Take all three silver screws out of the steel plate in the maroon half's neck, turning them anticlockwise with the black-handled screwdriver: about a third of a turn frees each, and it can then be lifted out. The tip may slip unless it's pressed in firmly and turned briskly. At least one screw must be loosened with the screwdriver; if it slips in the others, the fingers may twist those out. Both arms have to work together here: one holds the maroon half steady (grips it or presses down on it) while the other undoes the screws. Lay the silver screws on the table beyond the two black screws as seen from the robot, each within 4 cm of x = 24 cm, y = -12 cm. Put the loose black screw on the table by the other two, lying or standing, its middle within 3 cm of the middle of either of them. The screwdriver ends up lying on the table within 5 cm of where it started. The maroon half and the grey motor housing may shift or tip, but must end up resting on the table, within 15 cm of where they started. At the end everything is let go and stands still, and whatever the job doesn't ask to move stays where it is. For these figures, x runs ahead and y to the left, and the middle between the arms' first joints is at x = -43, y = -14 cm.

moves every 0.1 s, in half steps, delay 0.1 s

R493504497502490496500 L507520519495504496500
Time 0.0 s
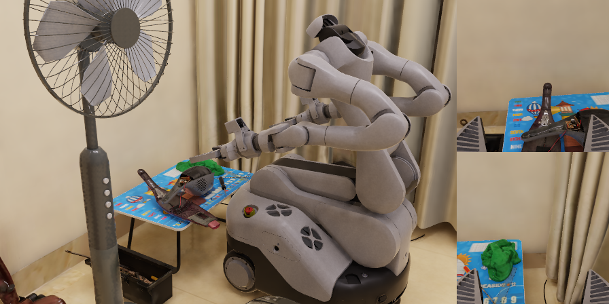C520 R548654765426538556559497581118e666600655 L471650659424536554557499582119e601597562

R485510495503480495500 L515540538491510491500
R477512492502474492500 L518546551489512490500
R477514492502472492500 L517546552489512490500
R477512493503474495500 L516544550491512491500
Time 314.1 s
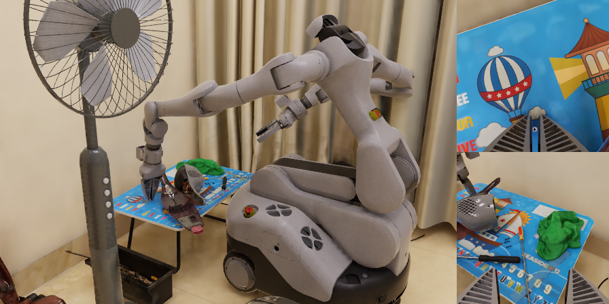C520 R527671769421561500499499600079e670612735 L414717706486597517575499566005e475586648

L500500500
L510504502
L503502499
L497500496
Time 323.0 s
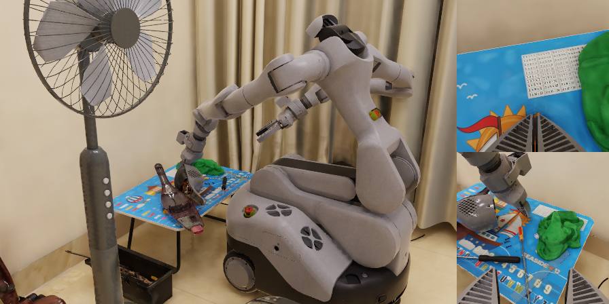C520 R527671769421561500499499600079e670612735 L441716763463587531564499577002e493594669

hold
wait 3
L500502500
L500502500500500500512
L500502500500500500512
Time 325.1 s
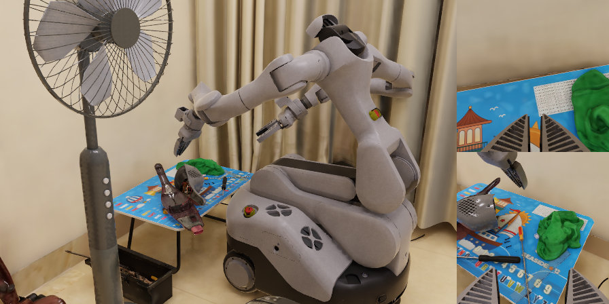C520 R527671769421561500499499600079e670612735 L437686758458583537565499576013e478596646

L470492433501502503500
L468492432499504502500
L469494430
L469492435
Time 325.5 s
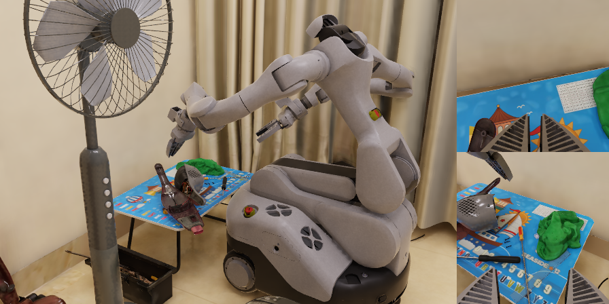C520 R527671769421561500499499600079e670612735 L430682744457582538566500575013e474597631

L469500435497504496500
L470504433494506493500e484468453
L469504435494504493500e485464462
L464502435493502492500
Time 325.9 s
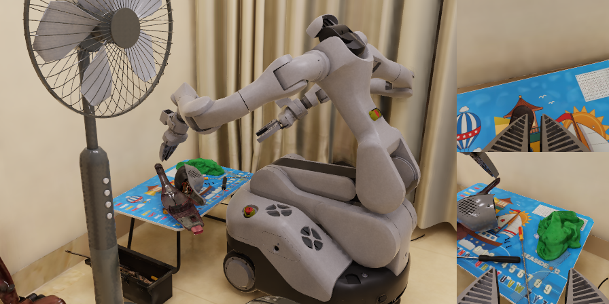C520 R527671769421561500499499600079e670612735 L425683733461584537568499573013e471594623

L467510434491504491500
L471512440491504491500
L474524442491504491500
L474534442489504490500
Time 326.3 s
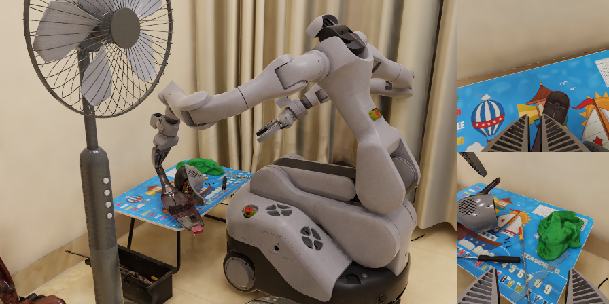C520 R527671769421561500499499600079e670612735 L420685722467588533570499571013e470588619

L480534449489504490500
L484538455487504490500
L486548458488504488500
L488544464488504488500
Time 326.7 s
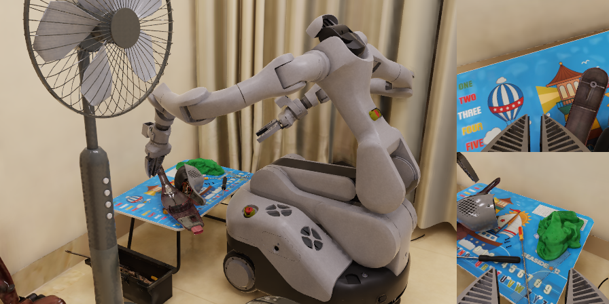C520 R527671769421561500499499600079e670612735 L416694711474593527572500569013e469585621

L490544469490504489500
L493544477492502489500
L495536482493502492500
L501528494495502496500
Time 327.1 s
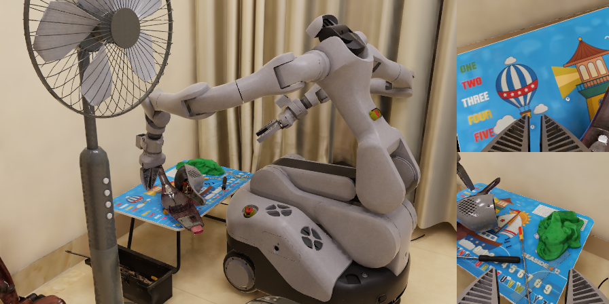C520 R527671769421561500499499600079e670612735 L413704704481596520573500568013e469583630

L504526500497500496500
L504526500e505492536
L502520501499500497500e506490534
L489500508
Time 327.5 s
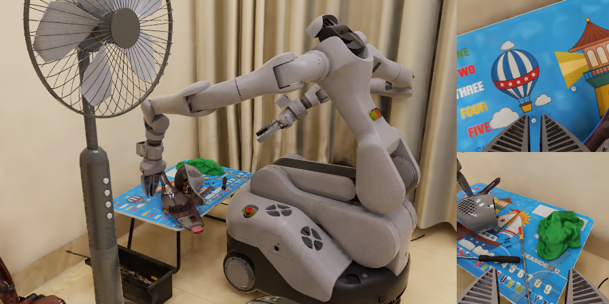C520 R527671769421561500499499600079e670612735 L414711702484597517574500568013e470582637

L498504508
L504508506499500497500
L504512502e508500526
L505510504
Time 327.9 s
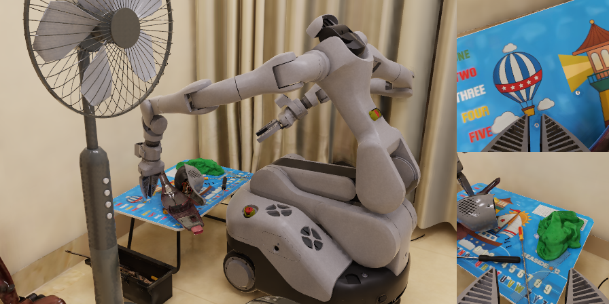C520 R527671769421561500499499600079e670612735 L414712702485597517574500568013e471582640

L503510504
L502512501
L504510500
L504504500e506498516
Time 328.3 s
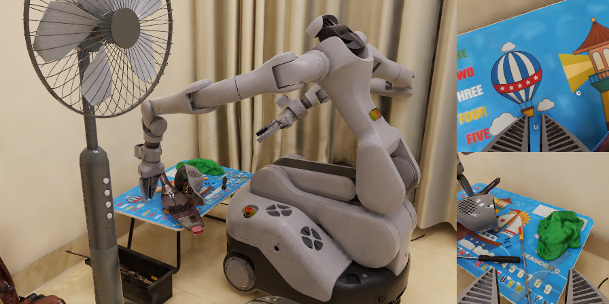C520 R527671769421561500499499600079e670612735 L413713702485597517574500568013e472582642

L504502502e504496515
L492490507e504498511
L497494505
Le504506506
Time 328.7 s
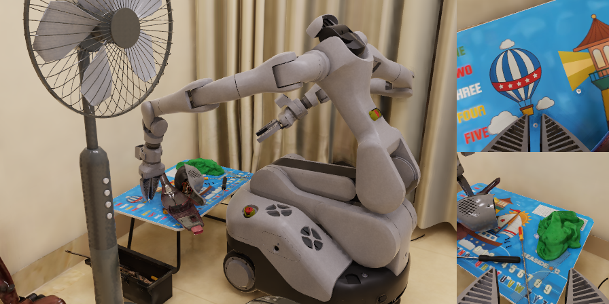C520 R527671769421561500499499600079e670612735 L414714702485597517574500568013e472581643

Le504506506
Le505506509
Le505506509
Le504506506
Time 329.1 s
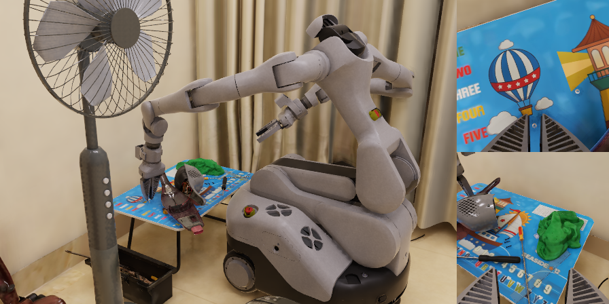C520 R527671769421561500499499600079e670612735 L414714702485597517574500568013e472581643

Le504508506
Le506508507
Le505508509
Le505508509
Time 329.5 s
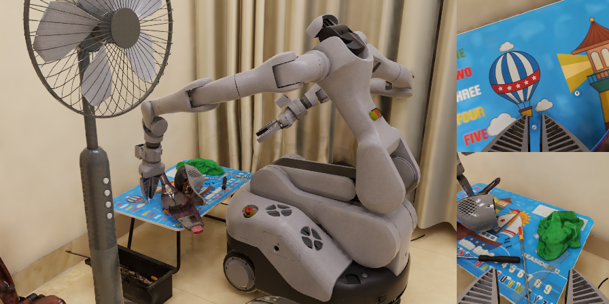C520 R527671769421561500499499600079e670612735 L414714702485597517574500568013e472581643

Le505506509
Le505506509
Le504508506
Le504508506
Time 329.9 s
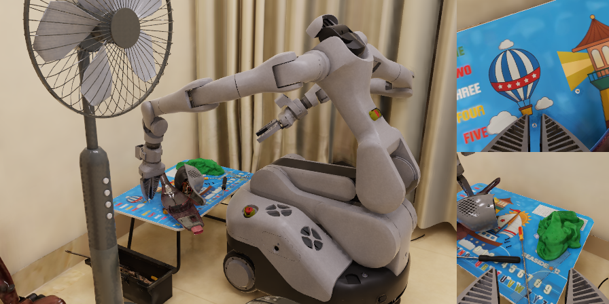C520 R527671769421561500499499600079e670612735 L414714702485597517574500568013e472581643

Le505508509
L501502498e505508509
Le504506506
hold
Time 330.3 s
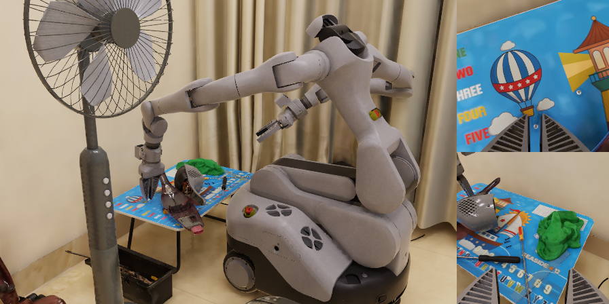C520 R527671769421561500499499600079e670612735 L414714702485597517574500568013e472581643

L504504500
hold
hold
hold
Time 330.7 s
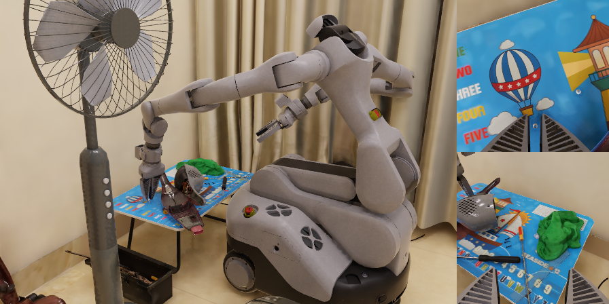C520 R527671769421561500499499600079e670612735 L414714702485597517574500568013e472581643

hold
hold
L501502498e505498513
L501504498e504500511
L489496504e505502509
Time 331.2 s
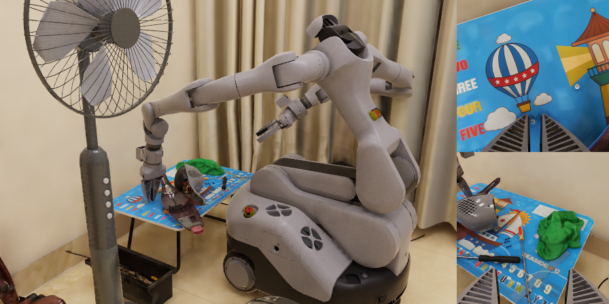C520 R527671769421561500499499600079e670612735 L415715702485598517574500567013e472581644

L498506499
L500510496
L500508500e507508514
L501508498
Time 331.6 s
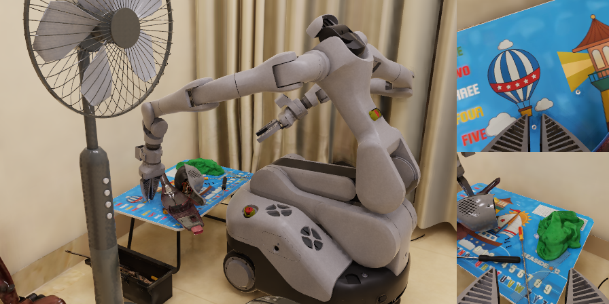C520 R527671769421561500499499600079e670612735 L414715702485597517574499568013e472581644

L502508496
L500508496
L501508494e507508510
L500508496
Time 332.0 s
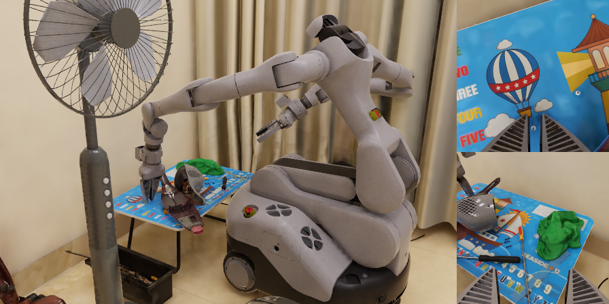C520 R527671769421561500499499600079e670612735 L414716702485597517574499568013e473581645

Le505506509
hold
hold
L502504496
